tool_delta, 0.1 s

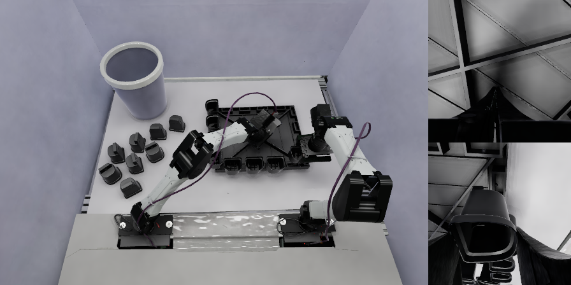R 337 834 416, 11 99 11, 4 11 -99, 60. L 195 939 523, 43 84 33, 61 0 -79, 0. Camera 960, 0 87 49, 100 1 0

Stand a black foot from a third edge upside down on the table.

R500502491499499499459 L471500509500494500500
